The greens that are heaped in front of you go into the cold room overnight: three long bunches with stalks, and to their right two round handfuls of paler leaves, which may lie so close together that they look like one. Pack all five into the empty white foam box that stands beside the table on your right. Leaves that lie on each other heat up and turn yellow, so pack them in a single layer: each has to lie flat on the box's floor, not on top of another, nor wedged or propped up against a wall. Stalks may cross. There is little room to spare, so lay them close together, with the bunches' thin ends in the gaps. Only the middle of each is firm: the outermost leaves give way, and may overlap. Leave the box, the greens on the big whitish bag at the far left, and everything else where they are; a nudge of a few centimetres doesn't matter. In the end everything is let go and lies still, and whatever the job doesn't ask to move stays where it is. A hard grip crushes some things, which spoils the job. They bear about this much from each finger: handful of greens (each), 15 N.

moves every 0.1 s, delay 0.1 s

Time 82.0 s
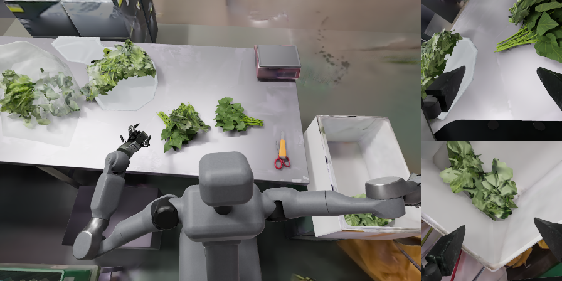C562 R722763311503600497563500577087e633680290 L406776414520546587561564453088e378755262

L513511476501487474500e539546472
L516508480502489475500e541543477
L518506483502491477500e541538482
L518504486502492479500e539533486
L518501489502493481500e537529490
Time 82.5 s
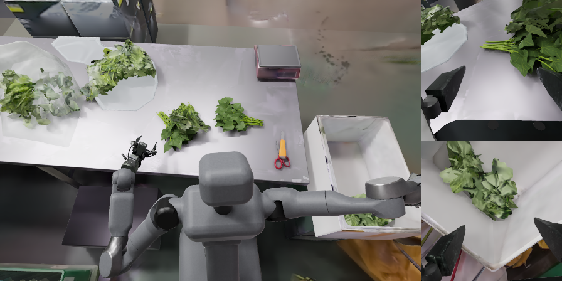C562 R722763311503600497563500577087e633680290 L413781403520536591591528469088e397777248

L517500491501495484500e533525494
L515498493501496487500e528520496
L512498495502497489500e523515497
L509498497501498492500e517510498
L505499499500499496500e509506500
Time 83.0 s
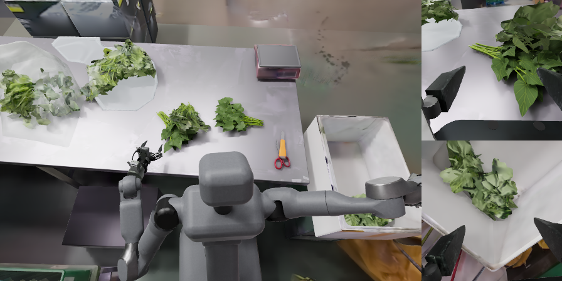C562 R722763311503600497563500577087e633680290 L420781398521530593597502477088e412788244

L502498500e504503500
hold
hold
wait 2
R500499502e499499501
R500495507500498499500e498497502
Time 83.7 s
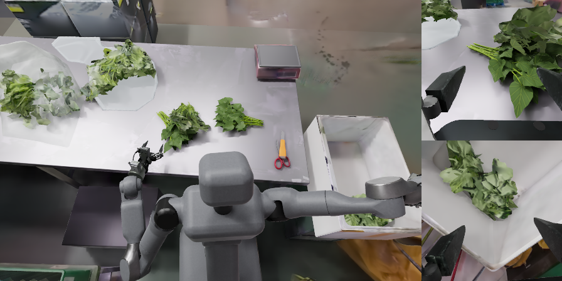C562 R722763311502600497563500577087e633680290 L421781398522530593597501477088e414789244

R500489515500496497500e496493504
R499482524500495496500e493490506
R497476533501493495500e492488509
R495473542501491494500e490486511
R492469550500489494500e488485515
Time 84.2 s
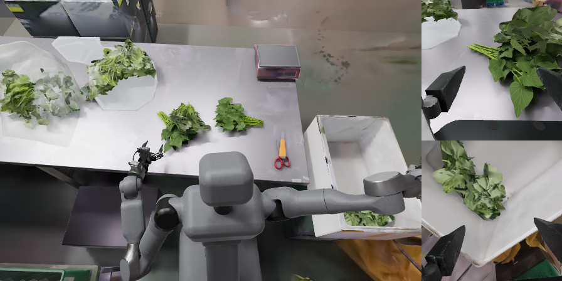C562 R722754324510599498555496583087e630675294 L421781398522530593597502477088e414789244

R488467560500487493500e487485518
R483465567500485492500e484483520
R474465576500484492500e482482523
R466466583499482492500e480483527
R457470590499479492500e479484530
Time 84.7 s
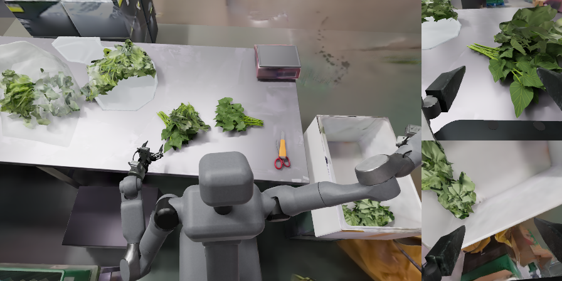C562 R715739354522597501534491594087e623668303 L421781398521530593597502477088e414789244

R447475594498477491500e477485532
R436481597497476492500e475487535
R423489599497475493500e474491538
R413498597496473493500e474494539
R401508593495472494500e473497540
